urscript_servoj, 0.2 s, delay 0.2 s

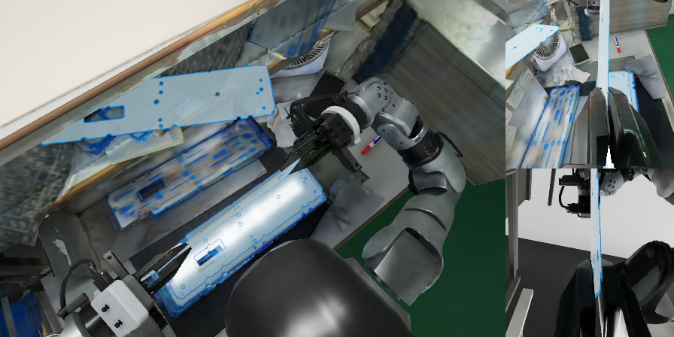R joints -22 -68 -22 -22 -100 -12 -69, 186 -95 365, -5 100 9, -97 -3 -25, 2. L joints -25 82 28 -31 -74 36 -64, 193 83 314, 10 -96 -28, -97 -3 -23, 2. Camera 118 19 718, 26 -20 -94, -62 -79 0
servoj([-0.3791, -1.1820, -0.3910, -0.3798, -1.7540, -0.2139, -1.1987]) # right
rq_move(249) # right
servoj([-0.4299, 1.4268, 0.4835, -0.5378, -1.2951, 0.6197, -1.1088]) # left
rq_move(250) # left

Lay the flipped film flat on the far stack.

servoj([-0.3883, -1.1941, -0.3767, -0.3750, -1.7503, -0.2153, -1.2055]) # right
rq_move(159) # right
servoj([-0.4239, 1.4257, 0.4915, -0.5394, -1.2935, 0.6205, -1.1020]) # left
rq_move(255) # left
